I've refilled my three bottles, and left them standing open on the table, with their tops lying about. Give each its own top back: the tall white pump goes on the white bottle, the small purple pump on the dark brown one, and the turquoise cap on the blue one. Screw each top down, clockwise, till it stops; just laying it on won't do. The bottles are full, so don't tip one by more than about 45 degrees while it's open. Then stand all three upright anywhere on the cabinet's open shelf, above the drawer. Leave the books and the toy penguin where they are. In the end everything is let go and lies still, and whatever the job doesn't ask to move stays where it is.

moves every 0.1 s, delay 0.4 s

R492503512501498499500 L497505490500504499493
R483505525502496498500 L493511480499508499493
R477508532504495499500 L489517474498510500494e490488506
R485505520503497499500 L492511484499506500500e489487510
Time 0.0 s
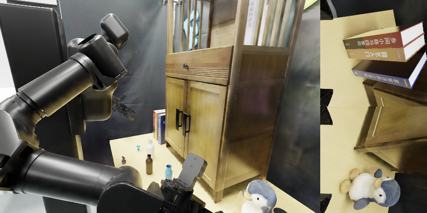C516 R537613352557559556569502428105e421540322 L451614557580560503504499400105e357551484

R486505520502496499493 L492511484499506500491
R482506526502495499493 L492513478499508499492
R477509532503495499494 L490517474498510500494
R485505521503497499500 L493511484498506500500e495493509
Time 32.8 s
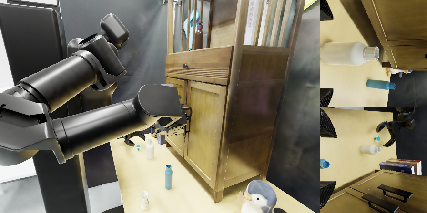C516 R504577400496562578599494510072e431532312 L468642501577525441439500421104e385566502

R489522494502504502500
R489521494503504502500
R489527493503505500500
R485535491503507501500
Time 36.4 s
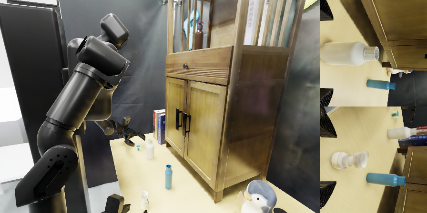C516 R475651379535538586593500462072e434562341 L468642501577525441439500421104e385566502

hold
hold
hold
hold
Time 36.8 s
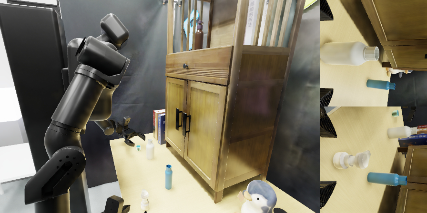C516 R476652379535538586592500462072e437564343 L468642501577525441439500421104e386566502

hold
R504503507 L507502495
R507505513 L514504489
R510505516 L519504485
R510505516 L519504486
R510506516 L519504486
R511506516 L519505486
R510506516 L518506485
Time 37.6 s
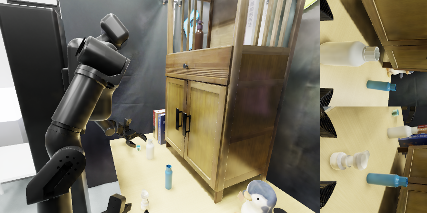C516 R477654384535538586593500462072e437565344 L472643498577526441439500420104e387567501

R510507516 L518506486
R509506514 L514505488
R508506512 L512503490
R504504507 L507502494
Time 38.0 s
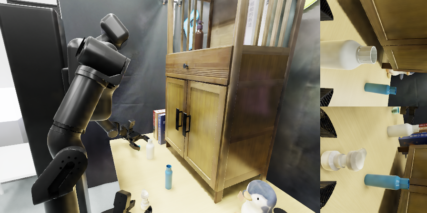C516 R480656390535538586593500462072e438566346 L480645493577526441439500421104e392569499

R503502504e506500498 L504501496
R501501501500500500460e504499496 L501501499500500500460
R497501501500498500460 L500501499500500500460
R499501501500500500460 L500501499500500500460
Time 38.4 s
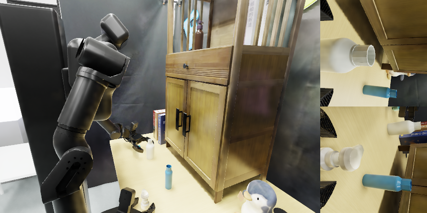C516 R483658395535537586592500462072e440567348 L485647489577526441439500421104e395570498

R501501500500500500460e498499498 L500500499500500500460
R500500500500500500463 L500500500500500500460
R500500500500500500463e496498497 L500500500500500500460
R500500499500500500463 L500500500500500500460
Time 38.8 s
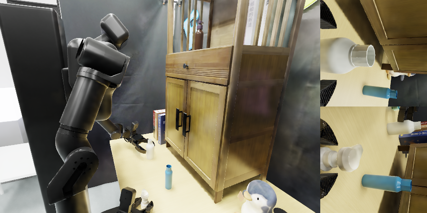C516 R483658396536537586592500462038e442567348 L485647489577526441439500421067e396570498

Re496498498 L500500500500500500460
Re496498498 L500500500500500500460
R501485500e464480477 L500485500
R501470500e446466462 L500470500
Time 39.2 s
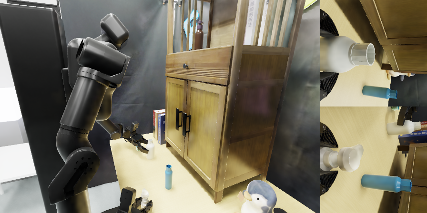C516 R483659396535537586592500462038e441567348 L485647488577526441439500421058e395570498

R496457500e445458459 L499459501e456483509
R494454501e458459465 L499459501e462482510
R495472501 L498475498
R497490500 L499490498
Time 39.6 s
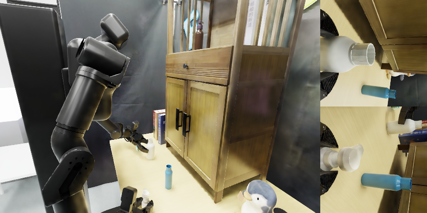C516 R484657396536537586592500461038e437565345 L486644488576526441439499421058e391569498

L501498501
L502498502
L502498502
L501499502
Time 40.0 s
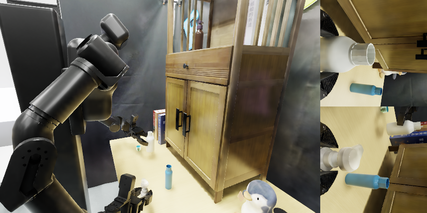C516 R483644396535537586593500462038e424552332 L485633488576526441439499421057e379564500

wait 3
R497488507498492500490 L495494489500508500490
R494476514496485500490 L490489477500517500490
R493468518496481499490 L488486471500521499490
R491468519496481500490 L488486470500520499490
R491468519496481500490 L488487471500520500490
R491467519497481500490 L488487470500521500490
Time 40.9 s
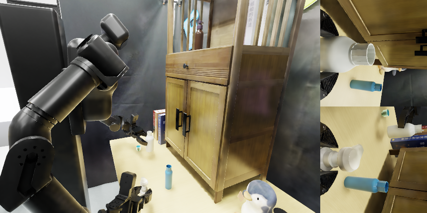C516 R482640398527540588596500471038e424549328 L483630484570526433431500428057e379563502

R491468519497481500490 L488486471500521500490
R492468518497481500490 L488486471500520500490
R493468518499481499490 L488487471500520500490
R493468518500481499490 L487487471500521500490
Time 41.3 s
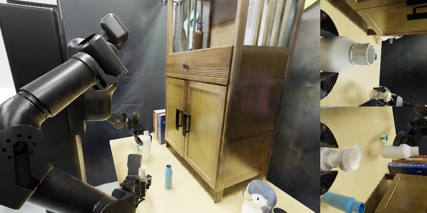C516 R478628405502545589600499498038e428540318 L478625473548526416413500451057e382563507

R494469519500481500490 L487487471500521500490
R494468520500481500490 L488487472500520499490
R493469519500481500490 L487487471500520500490
R493469519501481500490 L487486471500521500490
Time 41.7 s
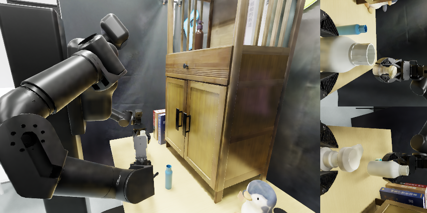C516 R474616412479548585597500524038e437536312 L473619461521526406403500478057e387563511

R494469519502481500490 L487486471500521499490
R494469519502481500490 L488486471500520499490
R494469519502481501490 L488486471500520500490
R494468519503481501490 L488486471500521500490e533501505
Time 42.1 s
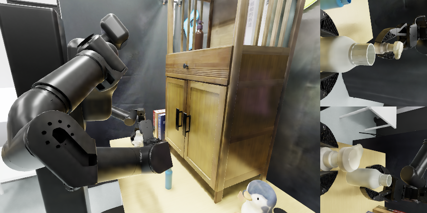C516 R470603419456547576587502549038e450537311 L468614450494526404400500507057e395565512

R495469519504481501490 L493492482500513500490e525496512
R495469520504482501490 L497498495501505500490
R495471521504482501490 L498502501
R495474519504484501490 L498501499
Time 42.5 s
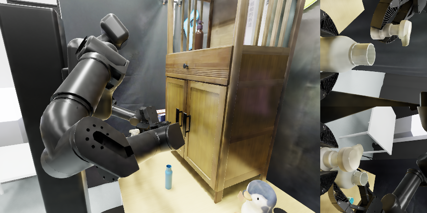C516 R467593424438545565573503568038e461542314 L463609441470526408405500531057e402567511

R498482514503489501490 Le506493513
R498495514502493501490 Le508492515
R496503514501495501490e516505515 L498502502
R495505513501495501490e517502512 L500500499
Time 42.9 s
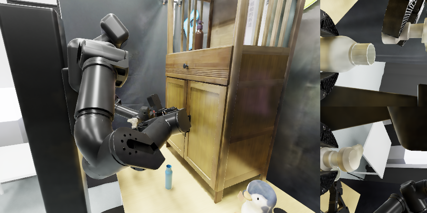C516 R464581431422540548553502585038e473551324 L463608438463526411408501538057e408566515

R497505509501496500490
R497504508501497500490 Le506494511
R497503507 Le507493512
R498502506500498501490e511499506
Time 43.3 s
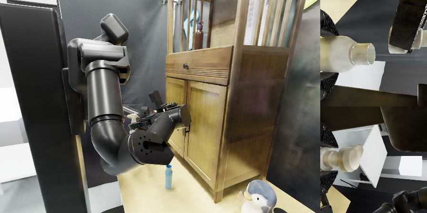C516 R462579437416537540543500590038e479556333 L462608438463526411408500539057e409564518

R498503505500497501490e513497505
R499504505
R499503505500498500490
R499501504
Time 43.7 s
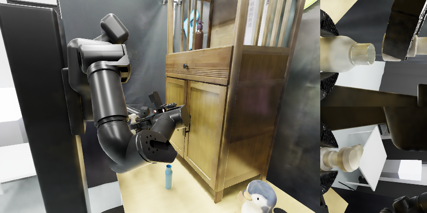C516 R461580440415536538541500591038e482557336 L462608438463527411408500538057e410563520

Le504496506
Re504497499 Le503496505
Re504497499
hold
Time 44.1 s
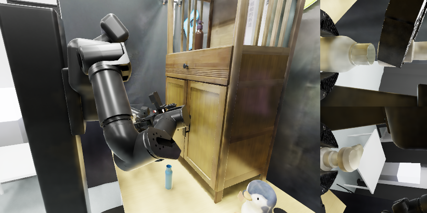C516 R460581441414535536538500592038e485557338 L462608438463526411408500538057e411562520

hold
hold
R498505498
R497509497500500499490
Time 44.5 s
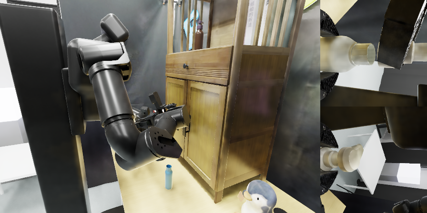C516 R460581442414536536538500593038e485556338 L462608438463526411408500538057e411562521

R497512498
R498512499
R499513500e504498499
R500514500e505497500
R500513499 Le504496505
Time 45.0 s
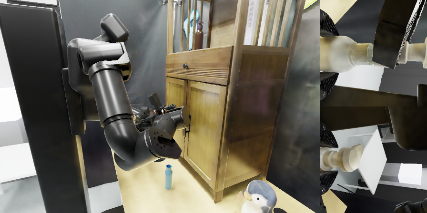C516 R459584441414537535538499593038e485556338 L462608438463526411408500538057e411562521

R500513500 Le504496506
R500509500
R500505499
R506503501499506499490 L505498501499494500490
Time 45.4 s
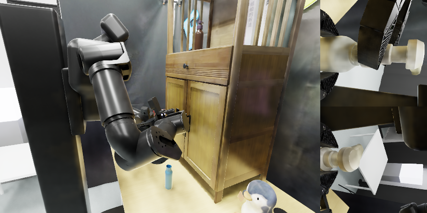C516 R459589441414536535538499593038e485556338 L462608437463526411407500538057e412561522

R511503504499512499490 L511498502499489500490
R512502504499513500490 L512498503499487500490
R509501503499511501490 L509499502499489500490
R507501502499509500490 L507499502500492500490
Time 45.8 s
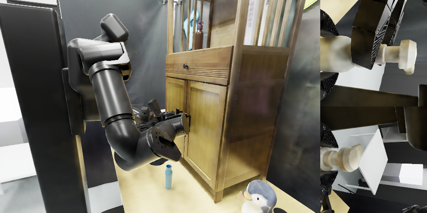C516 R460590442415536538540499592038e484556337 L463609438466527410407500536057e411560523

R504500501499505500490 L504499501500496500490
R504500501500504500490 L504499501500496500490
R506500502500506500490 L506500502500494500490
R507500502500507500490 L506500502500493500490
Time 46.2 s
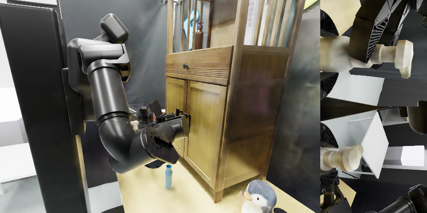C516 R464591444422537551555499584038e482554333 L467608439480526406402500521057e407559525

R506500502500507500490 L506500502500493500490
R504501501500505500490 L504500501500495500490
hold
hold
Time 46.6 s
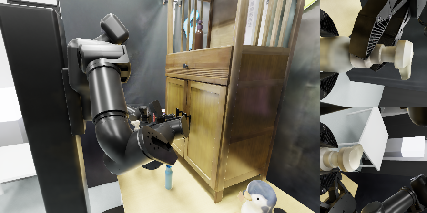C516 R466591444426536557560499580038e481553330 L469608440487526404401500514057e404558526

hold
hold
hold
hold
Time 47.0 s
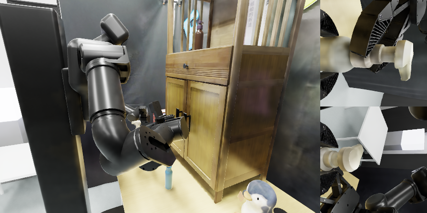C516 R466591445428536560564499577038e480552329 L470608440491526404400500510057e403558526

hold
R507500503499507500490 L506499502500493500490
R513500506499514500490 L513499504500486500490
R514500506500517500490 L514499505499484500490
R514500505500517500490 L514500504499484500490
R514500505500517501490 L514500504500484501490
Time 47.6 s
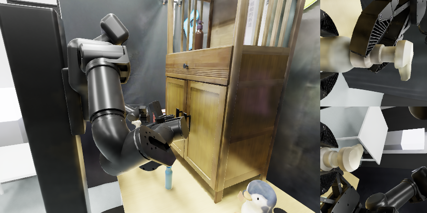C516 R468591445431537562567499574038e479551327 L471608441495527404400500506057e401557527

R514500505500517501490 L514499505500484501490
R513499506500517500490 L514499505500483500490
R513499505500517500490 L514499505499483500490
R513500505500517501490 L513499505499484500490
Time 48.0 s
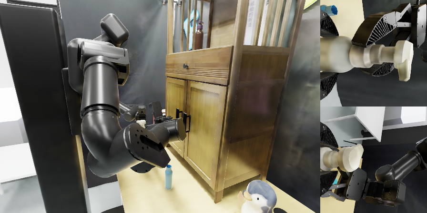C516 R475591449449537578583499555038e475548322 L478608443518526405402500482057e395555528

R514500505500517501490 L514500506500483500490
R514500506500518500490e477502498 L515500506500483500490e481500490
R515500506500518500490e475505500 L515500506500483500490e481502488
R514499506501518501490 L516499506500483500490
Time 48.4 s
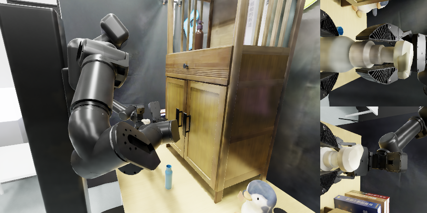C516 R481591451470537588595499532038e469545318 L484608446540526412409500459057e388553527

R514498506501517501490 L516498506500483500490
R507498505501510501490 L510498503499489500490
R500498503 L504498501499496500490
R498497502501500500534 L502498501
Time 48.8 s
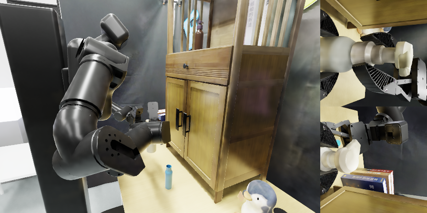C516 R487592453491538592599499511038e462546317 L490609448557527423420500441058e383553524

R498498501501500500534 L502498501
R498498501501500501531 L502499501
R499499501500500500515
R500499501500500500505
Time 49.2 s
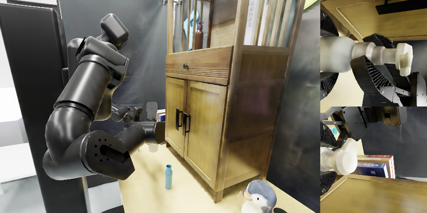C516 R491592454502538593600499498040e457547318 L492609449566527430427500432057e380553522

hold
hold
hold
hold
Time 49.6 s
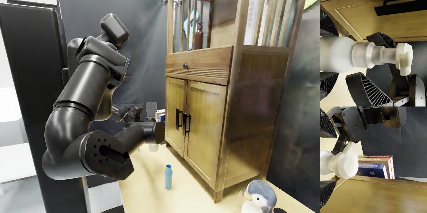C516 R490591455502537593600500499072e457546317 L493608449567526430428500431057e380553522

R500496489
R499492479
R499491473
R498492473
R499496483
R500499485
R502497484
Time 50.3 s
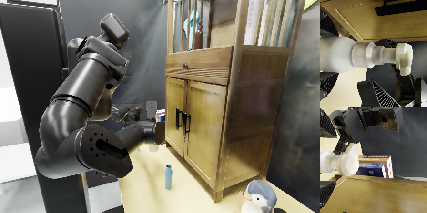C516 R490588448502536593600500498072e457541313 L493608449567526430428500431057e380553522

R503499483
R501501489
R501502491
R502501491
